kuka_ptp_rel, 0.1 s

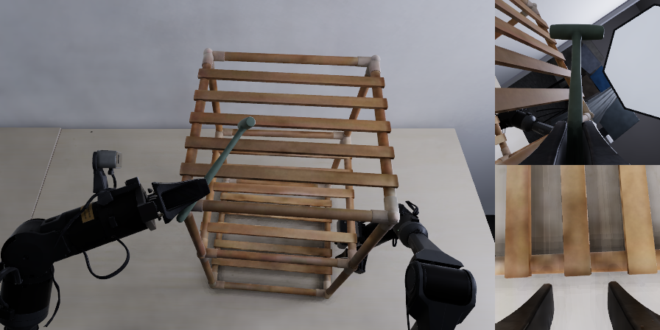R joints -6 114 -62 34 56 -115, 318 -232 46, -7 48 -87, 99 -4 -10, 39. L joints -10 67 -99 -63 62 -11, 204 80 598, 46 -89 -4, -48 -28 83, 11. Camera -33 -13 1056, 52 5 -85, 7 -100 -1

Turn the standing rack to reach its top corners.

R: PTP_REL {A1 -1.92, A2 0.25, A3 -1.05, A4 -1.64, A5 1.46, A6 -0.02}
R: GRIP(40.4)
L: PTP_REL {A1 -2.83, A2 -1.17, A3 1.07, A4 1.16, A5 -0.38, A6 1.07}
L: GRIP(0.0)
